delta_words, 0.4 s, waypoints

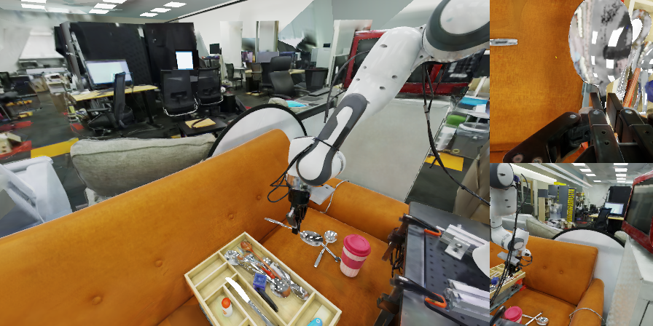R 172 587 516, -5 95 -30, -64 -26 -72, 12. Camera 907, -2 50 87, 100 3 0

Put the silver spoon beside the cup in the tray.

R left 82 down 14 near 117 tipaway 3 cw 31 tipright 4 close 12
